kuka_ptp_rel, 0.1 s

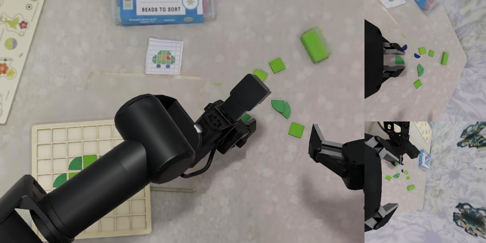R joints 21 -10 -10 -161 -20 80 -1, 358 -222 225, 80 14 -58, 17 -99 -1, 107. L joints -29 15 -56 -95 40 60 14, 409 -79 18, 38 -44 -81, -75 -66 0, 35. Camera 154 34 1085, 22 0 -97, 1 -100 0

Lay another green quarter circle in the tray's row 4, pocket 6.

L: PTP_REL {A1 -0.15, A2 -0.04, A3 -0.14, A4 0.12, A5 0.39, A6 -0.06, A7 0.25}
L: GRIP(15.5)
